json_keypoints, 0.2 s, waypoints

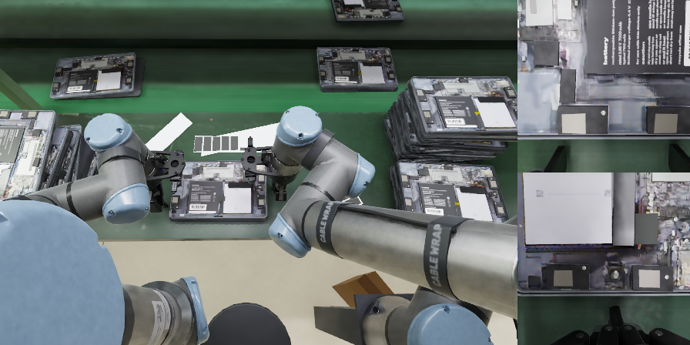R 354 -43 17, 0 8 -100, 100 0 0, 0. L 353 258 3, 0 -7 -100, -100 0 0, 88. Camera 66 17 761, 41 -2 -91, -2 -100 1
{"right": {"points": [353.9, -52.5, 136.8, 343.7, -43.5, 17.1, 363.7, -43.5, 17.1]}, "left": {"points": [352.2, 266.8, 122.6, 298.7, 257.8, 2.8, 406.3, 258.1, 3.1]}}

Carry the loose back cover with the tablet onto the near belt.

{"right": {"points": [351.5, -50.0, 134.8, 341.7, -41.5, 15.1, 361.7, -41.4, 15.1]}, "left": {"points": [352.4, 262.8, 120.6, 298.8, 253.8, 0.9, 406.2, 254.1, 0.9]}}
